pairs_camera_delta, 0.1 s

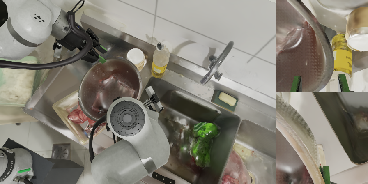R -46 81 712, -8 9 99, 51 86 -4, 4. L -137 -142 754, 60 40 69, -3 -86 52, 46. Camera 1176, 0 -36 -93

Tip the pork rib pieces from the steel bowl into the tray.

R: position x=+48 y=+19 z=+0 rotation rx=-0.4 ry=-4.1 rz=+3.5 grip=-4 | L: position x=+54 y=+4 z=-3 rotation rx=-3.4 ry=-3.7 rz=+4.1 grip=+5
